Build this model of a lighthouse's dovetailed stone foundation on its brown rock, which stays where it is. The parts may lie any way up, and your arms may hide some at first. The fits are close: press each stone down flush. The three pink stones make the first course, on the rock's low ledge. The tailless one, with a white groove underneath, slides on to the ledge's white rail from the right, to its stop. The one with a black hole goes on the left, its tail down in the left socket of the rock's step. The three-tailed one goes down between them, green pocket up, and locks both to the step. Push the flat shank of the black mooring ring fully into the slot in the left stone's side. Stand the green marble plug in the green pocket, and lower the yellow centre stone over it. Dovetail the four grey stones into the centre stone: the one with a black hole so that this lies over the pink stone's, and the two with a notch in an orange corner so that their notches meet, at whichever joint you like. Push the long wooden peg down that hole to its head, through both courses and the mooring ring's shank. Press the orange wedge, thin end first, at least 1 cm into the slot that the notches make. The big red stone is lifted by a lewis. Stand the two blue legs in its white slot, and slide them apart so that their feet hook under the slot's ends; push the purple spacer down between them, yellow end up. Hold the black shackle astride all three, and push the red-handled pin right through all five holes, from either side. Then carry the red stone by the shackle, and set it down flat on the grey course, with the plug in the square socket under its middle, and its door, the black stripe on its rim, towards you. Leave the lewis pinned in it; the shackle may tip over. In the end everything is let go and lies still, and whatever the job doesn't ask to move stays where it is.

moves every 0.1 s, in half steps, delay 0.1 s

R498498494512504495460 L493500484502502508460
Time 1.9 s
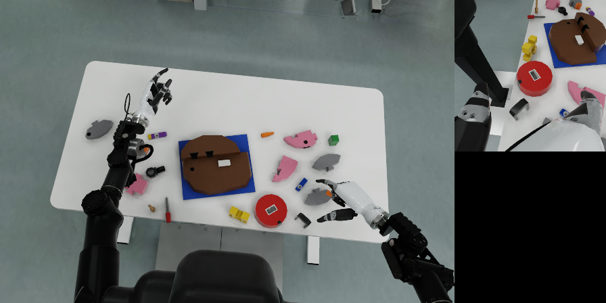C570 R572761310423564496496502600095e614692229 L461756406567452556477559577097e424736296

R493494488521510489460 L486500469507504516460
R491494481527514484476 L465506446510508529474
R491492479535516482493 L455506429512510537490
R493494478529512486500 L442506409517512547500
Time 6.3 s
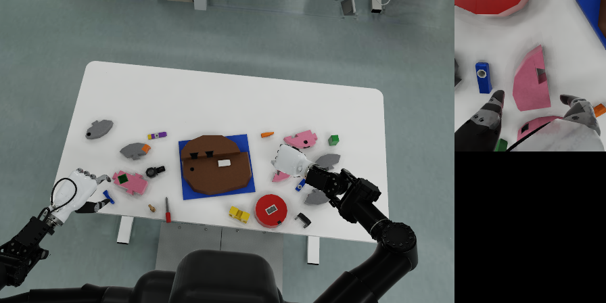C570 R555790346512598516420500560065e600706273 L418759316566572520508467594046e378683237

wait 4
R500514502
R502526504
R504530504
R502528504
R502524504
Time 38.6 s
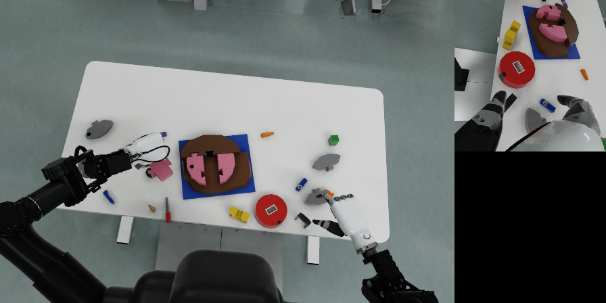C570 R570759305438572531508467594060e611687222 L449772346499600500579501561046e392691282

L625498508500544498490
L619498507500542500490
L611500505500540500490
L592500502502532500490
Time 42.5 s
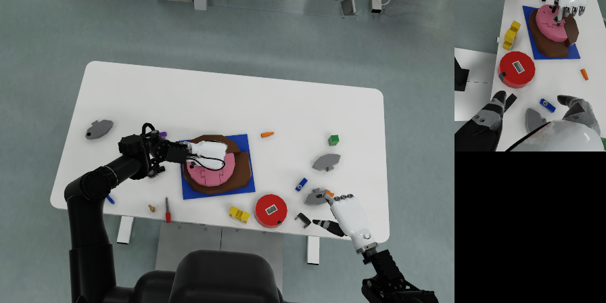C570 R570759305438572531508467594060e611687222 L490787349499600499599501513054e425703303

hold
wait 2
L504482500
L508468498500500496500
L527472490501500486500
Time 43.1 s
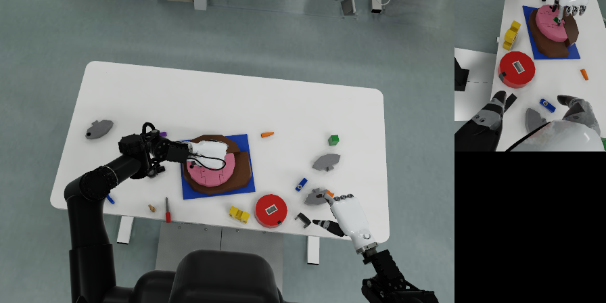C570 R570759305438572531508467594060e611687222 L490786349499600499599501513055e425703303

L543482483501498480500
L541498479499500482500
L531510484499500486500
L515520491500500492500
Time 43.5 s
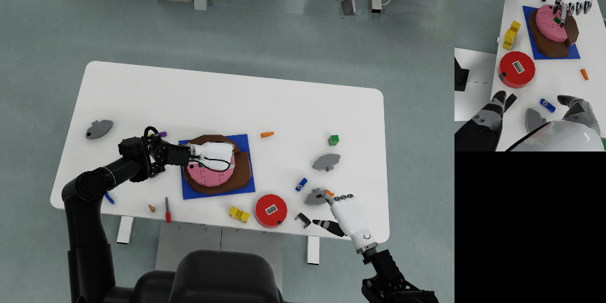C570 R570759305438572531508467594061e611687222 L498782346511599500598489513055e424703302

L506524494
L502524500
L500522498
L500518498
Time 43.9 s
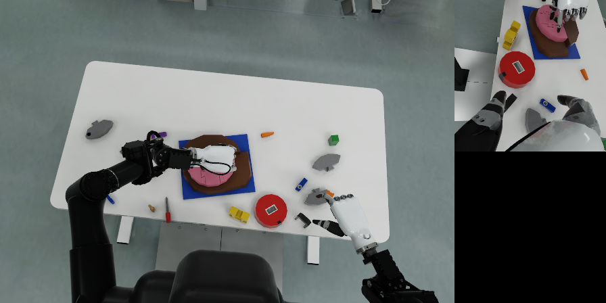C570 R570759305438572531508467594061e611687222 L500786346514599500598486513055e424706303

L498518498
L496518498
L496518498
L496518498
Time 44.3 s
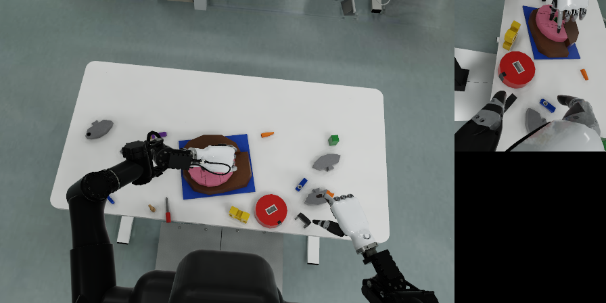C570 R570759305438572531508467594061e611687222 L500786346515599500598485513056e425707303

L496518498
L496518496
L496518496
L496518498
L496518498
L496518496
L500500500500500500500
hold
L500494500
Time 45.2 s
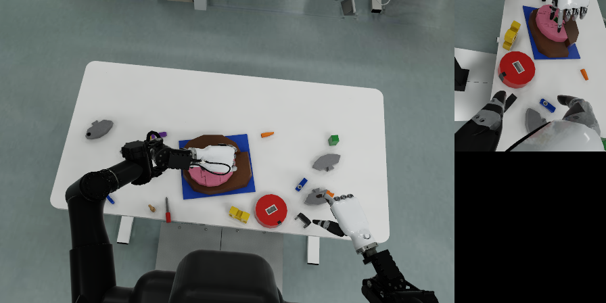C570 R570759305438572531508467594061e611687222 L500786346515599500598485513056e424706303

L500492498
L498494502
hold
hold
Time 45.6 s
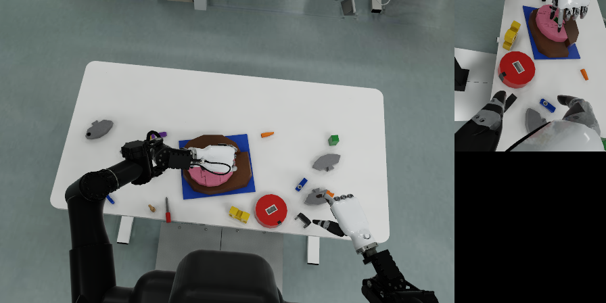C570 R570759305438572531508467594061e611687222 L500785345515599500598485513056e424706303

hold
L498486500
L496474498
L496490498
L496514498
L496524498
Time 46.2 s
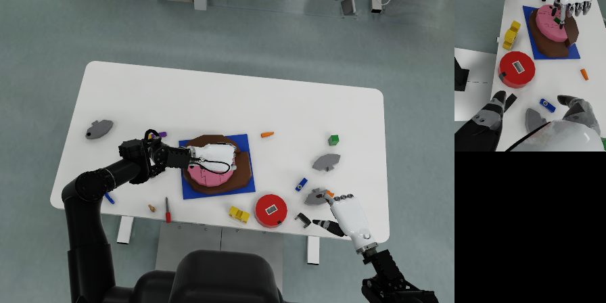C570 R570759305438572531508467594061e611687222 L500783345515599500598485513056e423704302

L498524498
L500522500
L500520498
L500518498e494522498
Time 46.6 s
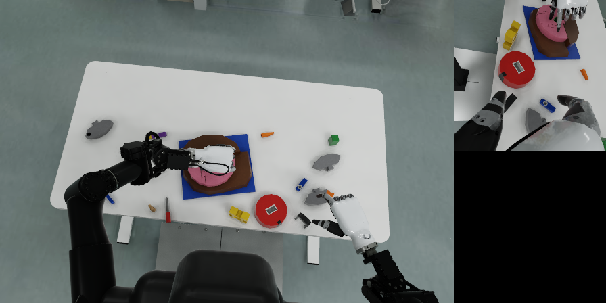C570 R570759305438572531508467594061e611687222 L499786345516599500598484513056e424706303

L498522498e494524498
L500500500
L500500500500500500500
L500500502
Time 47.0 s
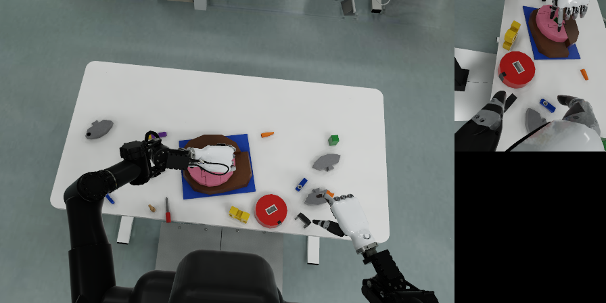C570 R570759305438572531508467594061e611687222 L500785346516599501598484512056e423707303

hold
hold
hold
hold
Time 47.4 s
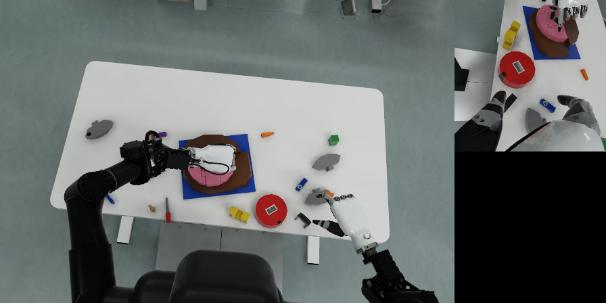C570 R570759305438572531508467594061e611687222 L500785346516599501598484512056e423706303

L494484496498496500500
L488470493494492498500
L454472495487468487500
L419484493481446477500
L383498491474430472500
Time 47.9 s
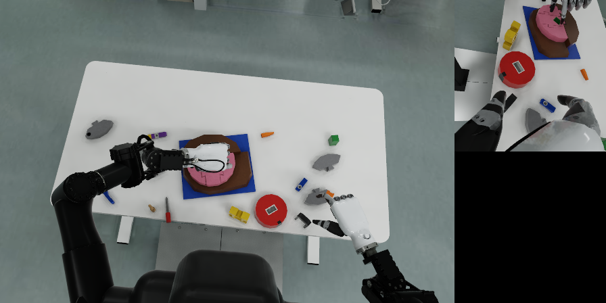C570 R570759305438572531508467594061e611687222 L494781344523597497594479529056e415703299

L369502490470420466500
L363504489468416466500
L365504486468416466500
L367510486468416464500
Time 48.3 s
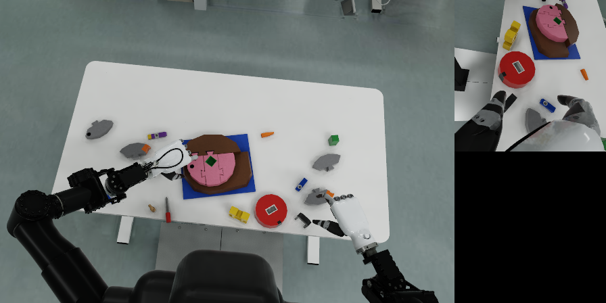C570 R570759305438572531508467594061e611687222 L469780342548588497555472579056e393704286

L365516486468416466500
L375530486470422470500
L385540487474428472500
L411546488479444477500e480526463
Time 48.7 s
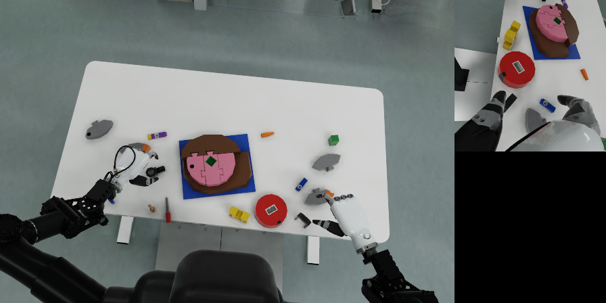C570 R570759305438572531508467594061e611687222 L443784340566573514494487599056e382705273

L433544490483458483500e484528473
L460544495487472489500
L482540499492482495500
L506528504498492496500
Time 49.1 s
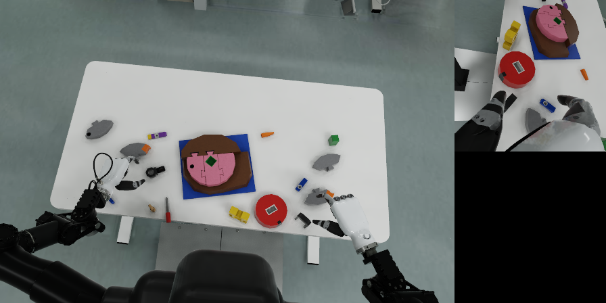C570 R570759305438572531508467594061e611687222 L432792339569568525466499594056e380710269

L514520503
L510510501e500520498
L502504500e498512492
L496506496
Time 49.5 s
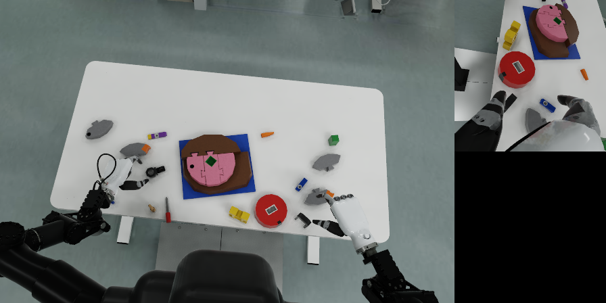C570 R570759305438572531508467594061e611687222 L434795340570567526465500594056e381713270

L496504498
L496504500
L496504500
hold
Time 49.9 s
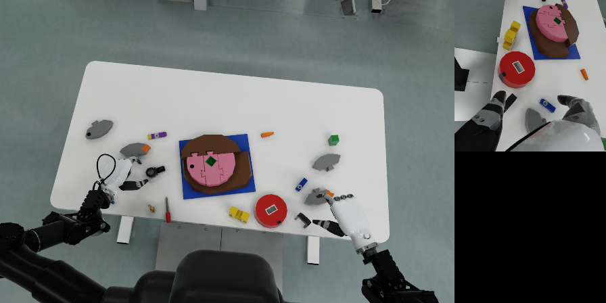C570 R570759305438572531508467594061e611687222 L433795340570567526464500593057e380714270

hold
hold
L508510501498500500491
L518520505498498500491
L522522507
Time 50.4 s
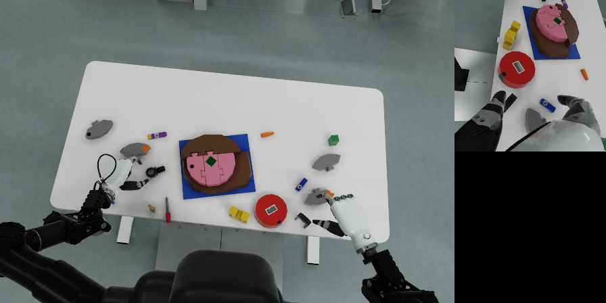C570 R570759305438572531508467594061e611687222 L434796340569567526464500593056e381714270

L522518507
L516514505e504530498
L514512505e501530492
L506510500
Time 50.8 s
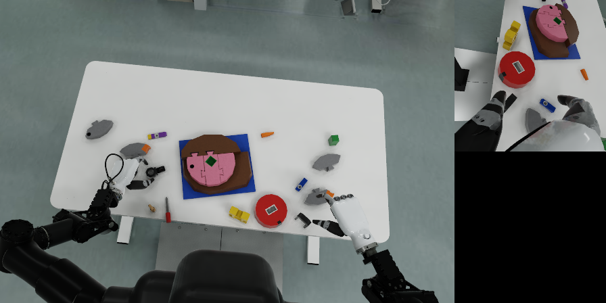C570 R570759305438572531508467594061e611687222 L438800342569567526464501593052e383719273

L502504500
hold
hold
L502496502
L502496502
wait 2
L502498500502500500460
